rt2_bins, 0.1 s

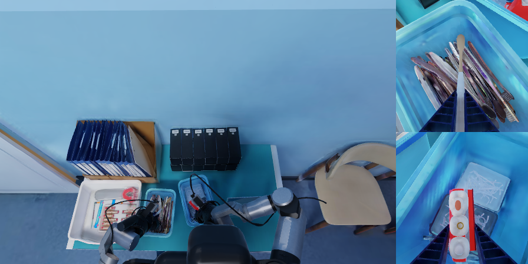R 316 25 73, 40 41 -82, 71 -70 0, 38. L 281 238 91, 48 -35 -80, -59 -81 0, 13. Camera 57 15 1343, 49 1 -87, 1 -100 -1

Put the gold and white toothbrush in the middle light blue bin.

0 128 128 128 128 128 128 255 129 129 129 128 128 128 233
